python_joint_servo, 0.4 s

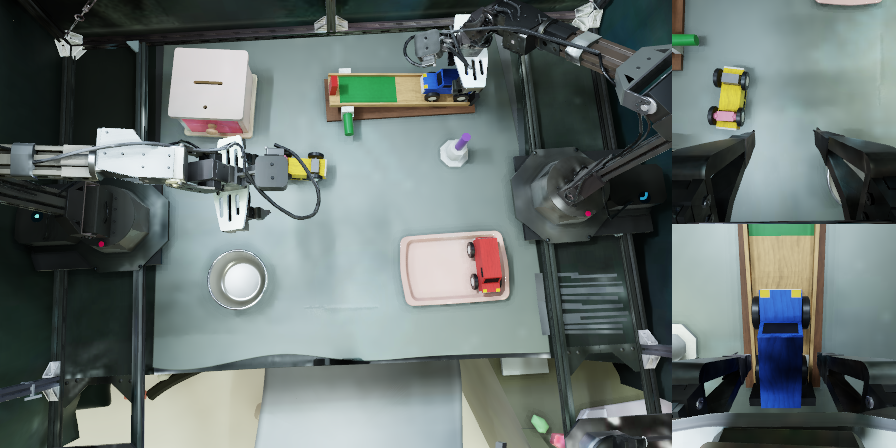R joints -55 1 29 8 56 -57, 257 -254 76, 0 12 -99, 100 0 0, 58. L joints -2 -21 31 1 55 -3, -3 140 192, -1 -42 -91, -100 0 1, 51. Camera -213 25 1029, 18 -1 -98, -6 -100 0
right.servo_j([-0.951, 0.025, 0.509, 0.135, 0.971, -0.996])
right.gripper.move(0.058)
left.servo_j([-0.038, -0.364, 0.538, 0.025, 0.952, -0.060])
left.gripper.move(0.051)

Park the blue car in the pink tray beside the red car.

right.servo_j([-0.937, 0.033, 0.514, 0.135, 0.959, -0.997])
left.gripper.move(0.052)
